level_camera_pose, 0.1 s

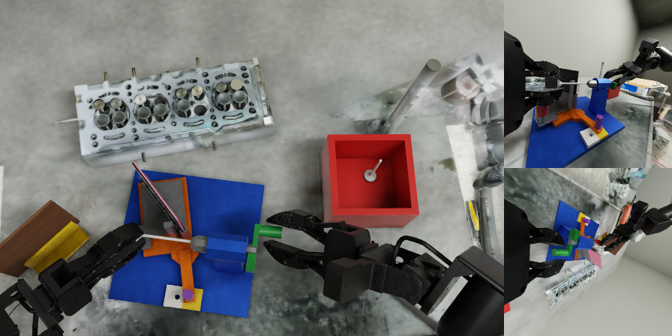R 37 860 177, -79 49 36, 11 -47 88, 34. L -194 864 171, 73 20 66, -3 97 -26, 22. Camera 993, 0 95 32, 100 0 0
R509715294421549536511453588034 L451716293573520566497597474022

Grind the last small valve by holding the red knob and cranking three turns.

L453716292573520566497596474000
